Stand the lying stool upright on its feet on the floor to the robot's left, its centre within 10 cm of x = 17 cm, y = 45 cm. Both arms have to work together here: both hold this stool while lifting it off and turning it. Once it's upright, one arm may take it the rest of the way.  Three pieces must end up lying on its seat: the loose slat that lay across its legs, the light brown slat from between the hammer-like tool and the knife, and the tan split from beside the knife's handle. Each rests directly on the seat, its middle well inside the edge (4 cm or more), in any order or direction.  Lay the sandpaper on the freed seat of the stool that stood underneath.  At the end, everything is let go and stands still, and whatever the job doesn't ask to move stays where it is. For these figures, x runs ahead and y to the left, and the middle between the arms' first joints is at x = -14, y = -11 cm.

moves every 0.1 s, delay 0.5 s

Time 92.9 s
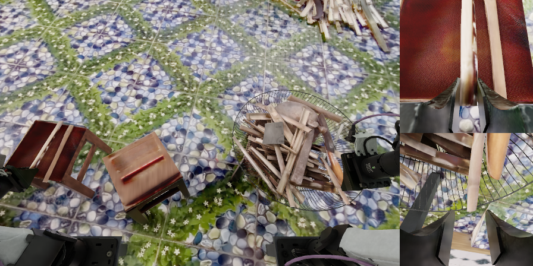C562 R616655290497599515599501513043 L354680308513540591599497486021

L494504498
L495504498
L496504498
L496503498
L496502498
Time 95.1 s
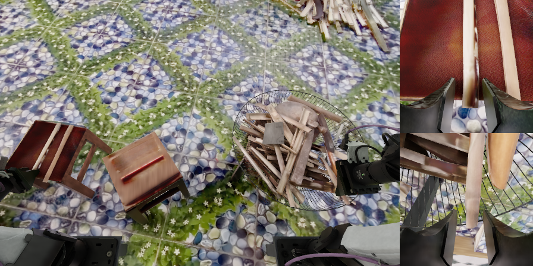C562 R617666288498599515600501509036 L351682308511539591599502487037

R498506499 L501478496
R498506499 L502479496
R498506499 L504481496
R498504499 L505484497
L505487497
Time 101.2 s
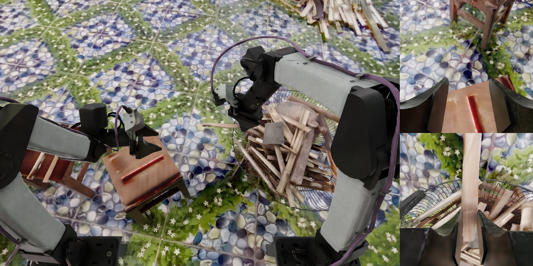C562 R530647336462592488498512599019 L470654325592530527529495405055

R475517505502490507490 L502496509503498501500
R482514502501493506490 L501497506
R483514502500495505490 L500499503
R484514501500496505490
R484514501499496505490
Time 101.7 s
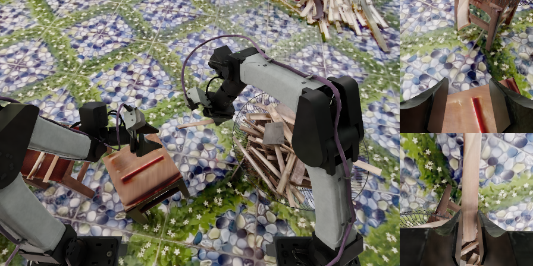C562 R513652342459590486473502596019 L470653328591529530532499405055

R487513500499496504490
R490509500500497503490
R495503500
R498498501
hold
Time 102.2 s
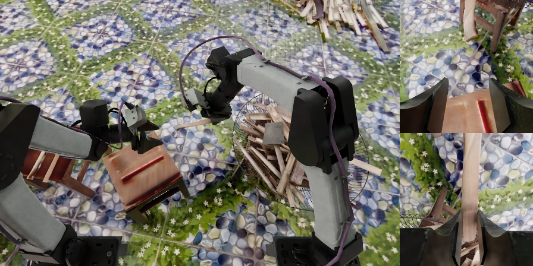C562 R511653342457589485470501595019 L470652329590530532533500406055

R502499499
R502499499
R502499499
R502499499
R502499499
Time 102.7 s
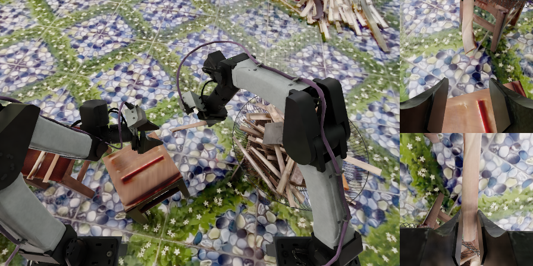C562 R508656343454588484467500594019 L470652329590530532533501406055

R502499499
R502499499
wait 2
R501498500
R501497501
R500497501
R500497501
R500497501
R500497501 L513500502
R500497501 L522500505
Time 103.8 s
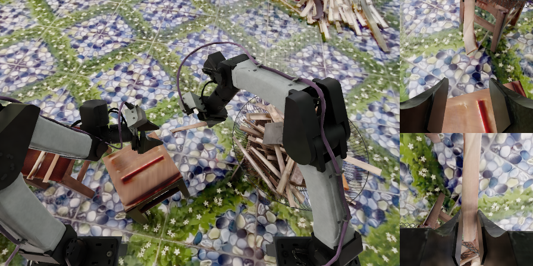C562 R509656342455588484467500594019 L470652329590530532533501406055

R500497501 L527499508
R500497501 L523499513
R500497501 L516502515501496501500
R500497501 L512503514500495501500
R500497501 L508503513501495501500
R500498501 L507503512501496501500
L506503511501496501500
L507503511501496501500
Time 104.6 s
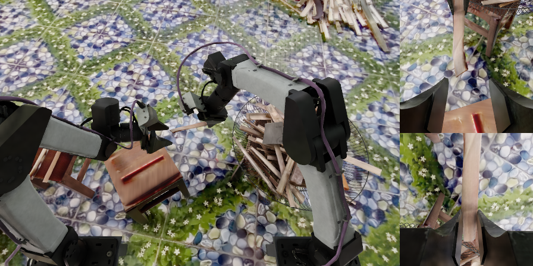C562 R509656342455588484467500594019 L479651329591530528529500404055

L508503510501496501500
L507503510501496501500
L505503511501496501500
L503502511501496501500
L501502510501496501500
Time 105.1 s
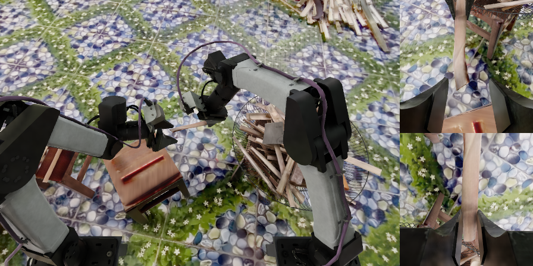C562 R509656342454588484467499594019 L483651331591531529531500405055

L501503508500497501500
L500504507500497501500
L500504507
L500505506
L500504506
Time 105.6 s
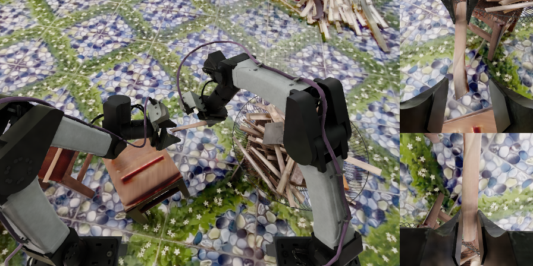C562 R509656342454588484467499594019 L485651332590531530532500405055

L500504505
L500503503
L500501502
L500499502501500500460
L501498501501500500460
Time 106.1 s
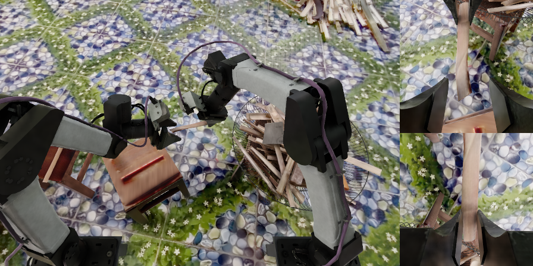C562 R509656342454588485467499594019 L485651333589532531533500406055

L501498501501500500461
L501498499501501499483
L501498499501501499484
L501498499501501499484
L501499499501501499484
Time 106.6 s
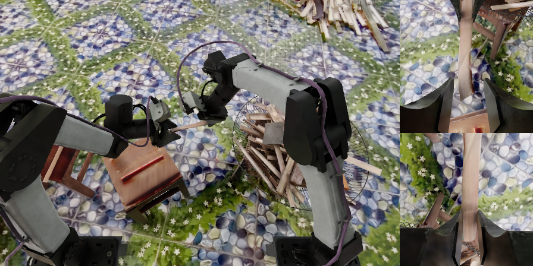C562 R509656342455588484467500594019 L484652334588533533535500406018

hold
L501498499
L501498499
L501498499
L501499498
L501499499
L501499499
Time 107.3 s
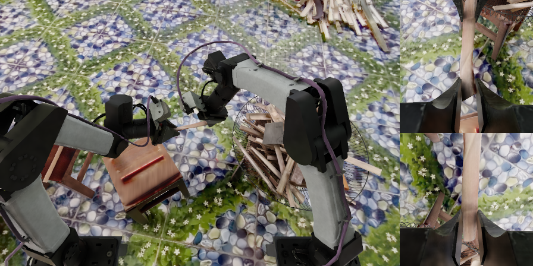C562 R509656342455588485467500594019 L485652334588533533535500406018

L501499498
L500499498
L500499499
L500499498
L500499498
L500499498
L501499498
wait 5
R500500500500500500526
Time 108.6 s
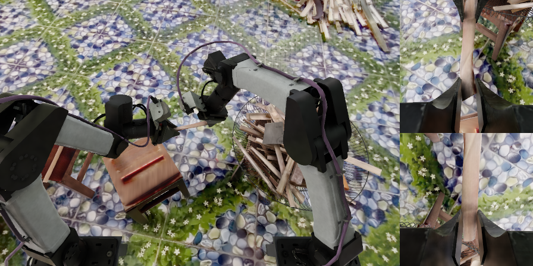C562 R509656342455588485467500594019 L484652334588532534536500407017

R500500500499500500526
R500500500500500500522
L497504501498498502490
L496505501498497503490
L496505501498497503490
L496505501498497503490
L497505501498497502490
L497505501497497502490
R502494501 L497504501498498502490
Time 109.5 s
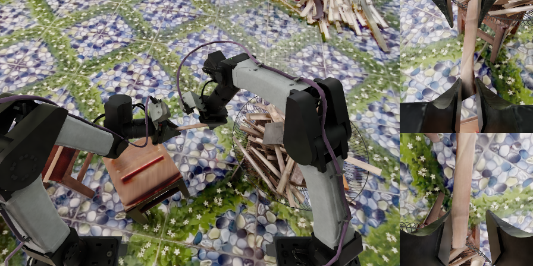C562 R509656342455588485467500594044 L486651333590530531532501405017

R504487502 L497503501498498502490
R508476503 L493501500
R511467502 L488500497
R520467498501501498500 L481499494
R530469497503502496500 L475500489
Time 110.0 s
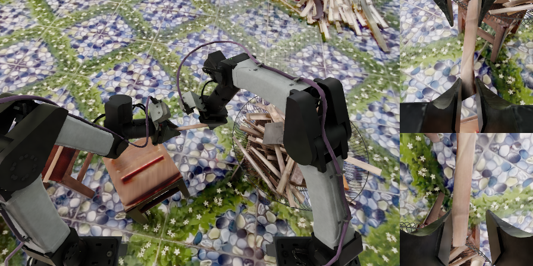C562 R509656342455588485467500594044 L485652333590531532533501406017

R543475493507504493500 L460501489498498498490
R553485488509505490500 L449499491498495497490
R558497486513506488500 L436499492497491495490
R559503492519507488500 L430500492497488494490
R560506497525509489500 L426501490497486493490
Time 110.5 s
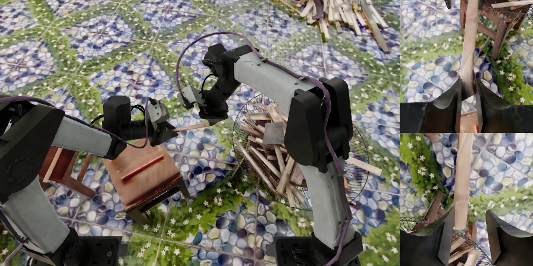C562 R510647344453588487466496594044 L481653332588534533536500407017

R561507501529510489500 L425502489497484493490
R561508504532512490500 L425501489499482493490
R560509506534513490500 L425501489500481492490
R558510506535514491495 L425501488501481492490
R557509506535514491495 L425503489502481493490
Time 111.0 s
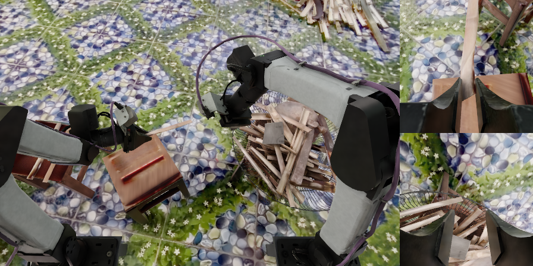C562 R530644333463593499471489595044 L454656330580535548554493416017

R552508507534515492500 L426507487502481493490
R549507508532515492500 L427510488502481493490
R541506509528514494500 L424509490504482495490
R537504509524513495500 L422507492506483497490
R526496513519510496500 L421508492506484499490
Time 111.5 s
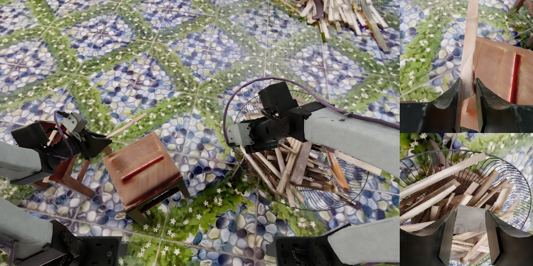C562 R551652324473591532480462590039 L418658327560532573579489440017

R517490515515507497500 L422510490506485500490
R510487515512505498500 L423511489506486501490
R510492510508505498500 L424513488506486503490
R511495505506505497500 L427515488505488504490
R512497503505505497500 L428516489505489506490
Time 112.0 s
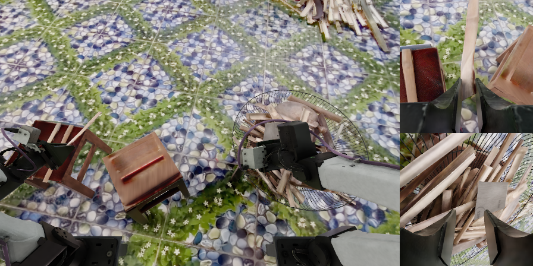C562 R565660320484582554487444582039 L385662322534530589594488468017

R510498502503504498500 L436517491505491508490
R507498502502503499500 L444520491504492508490
R503497502 L465524494503495506490
L480526497503497504490
L489525499502499504490
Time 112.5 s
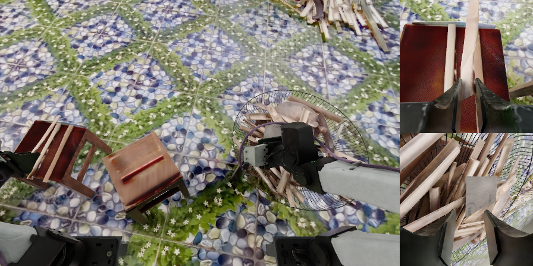C562 R566657324485578561488437577039 L354668317513528595599493489017

R500502499 L491523499502499503490
R500502499 L489517500502499504490
R499502499 L489513500503499504490
R499502499 L491509499503499503490
R499502498 L492506499502499503490
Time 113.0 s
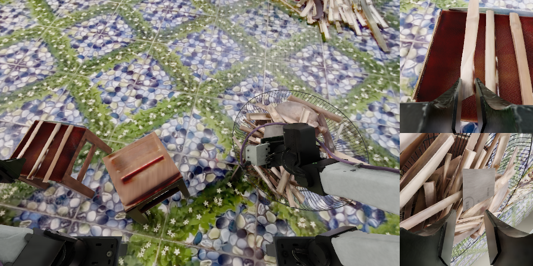C562 R567656325488576564490435576039 L343677315505528596600497495017

R499502499 L492504499502499502490
R499502499 L492504499
L493504499
L493504499
L494504498
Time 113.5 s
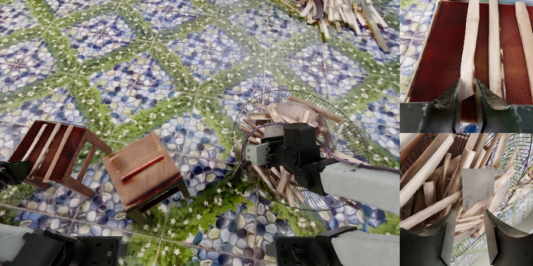C562 R568656325488576564490435576039 L342681315505527596600499496017

L496502498
L498501498
hold
L502501500
L502501500
